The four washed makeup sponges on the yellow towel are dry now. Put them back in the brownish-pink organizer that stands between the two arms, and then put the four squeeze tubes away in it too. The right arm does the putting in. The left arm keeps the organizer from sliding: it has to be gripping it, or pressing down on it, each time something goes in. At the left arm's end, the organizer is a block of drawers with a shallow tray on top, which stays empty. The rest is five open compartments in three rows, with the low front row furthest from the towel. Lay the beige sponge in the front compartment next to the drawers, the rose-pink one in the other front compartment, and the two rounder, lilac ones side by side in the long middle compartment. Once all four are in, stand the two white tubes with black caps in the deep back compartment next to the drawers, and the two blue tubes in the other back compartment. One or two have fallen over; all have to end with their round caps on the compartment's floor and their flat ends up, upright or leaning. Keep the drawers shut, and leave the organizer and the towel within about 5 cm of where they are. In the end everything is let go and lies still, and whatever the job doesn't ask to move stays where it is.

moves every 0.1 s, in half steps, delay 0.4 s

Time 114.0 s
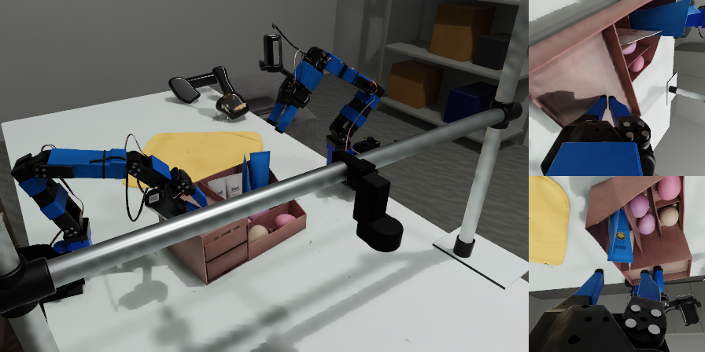C531 R503588449446581479465501594039 L473613410566572520431569480006

L472416493507500481514
L475428495506500482509
L483440497506500482507
L492448498507500481500
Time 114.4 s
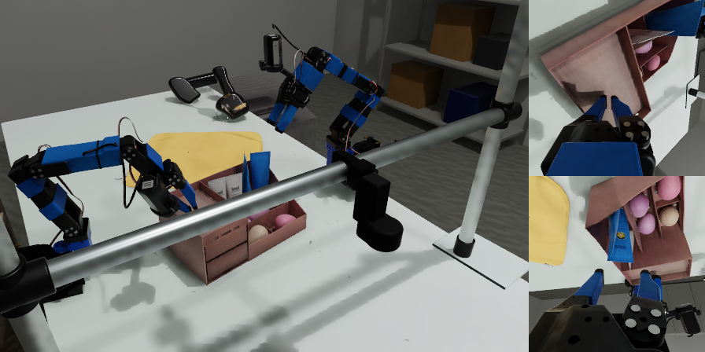C531 R503588449446581479465501594039 L467609408555582516421557478012

L497458501506500482500
L501464503506500482500
L503466502506500482500
L503466502506500482500
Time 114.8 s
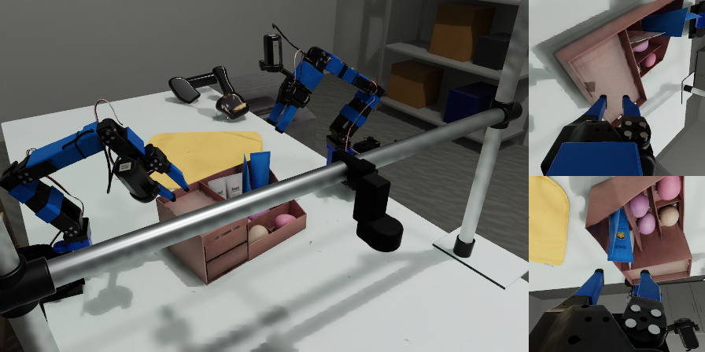C531 R503588449446581479465501594039 L461602406555582516421557478024

L503466502506500482500
L503466502506500482500
L502478501504500489500
L502488501502500492500
L502492501
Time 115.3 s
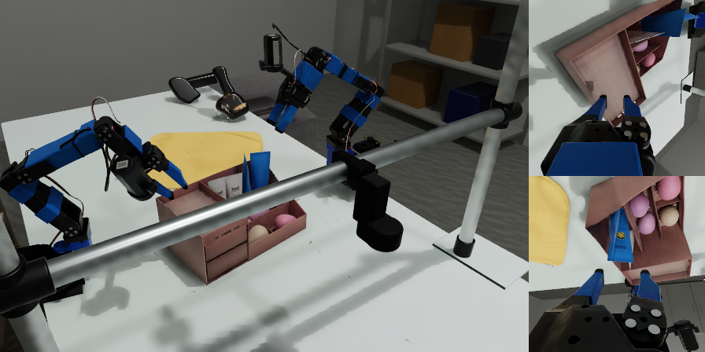C531 R503588449446581479465501594039 L461601406556581517422559478025

L502494501
L500496500
hold
hold
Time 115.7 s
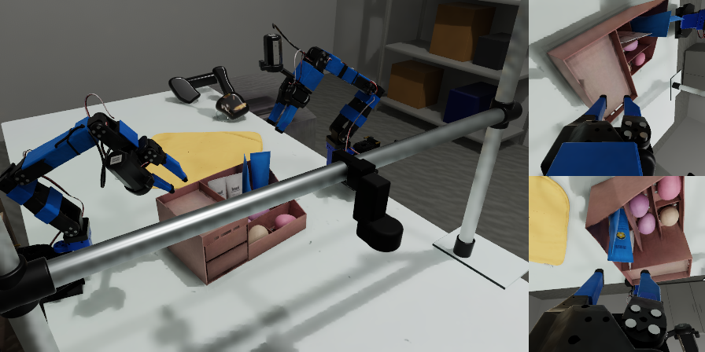C531 R503588449446581479465501594039 L461598406560578518425563479025

hold
hold
hold
hold
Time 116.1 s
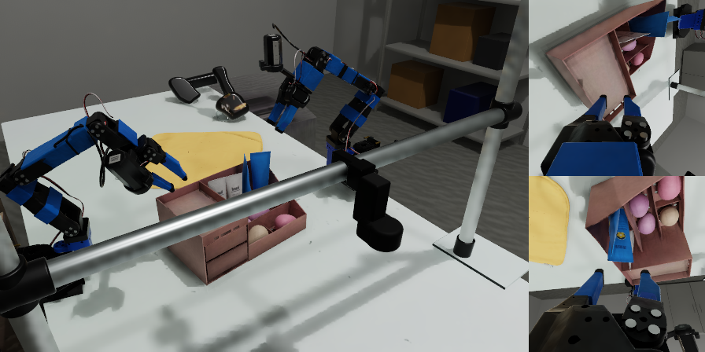C531 R503588449446581479465501594039 L461597406561577518426564479025

hold
hold
hold
hold
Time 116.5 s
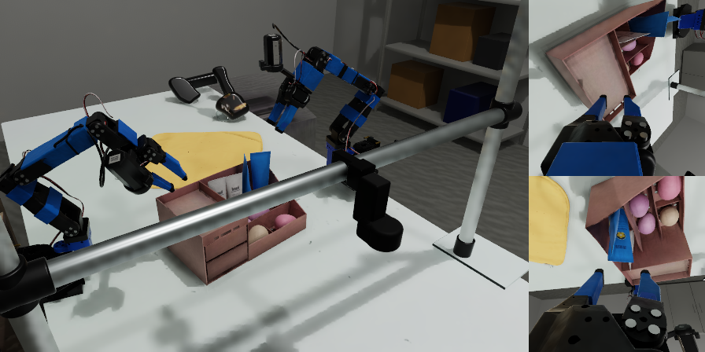C531 R503588449446581479465501594039 L461597406561577518426564479025

hold
hold
hold
hold
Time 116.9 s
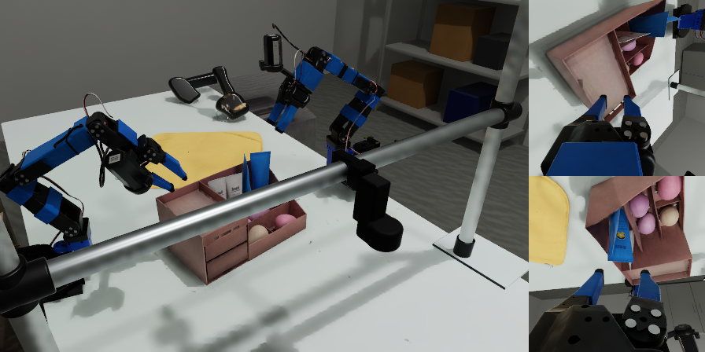C531 R503588449446581479465501594039 L461597406561577518426564479025

done
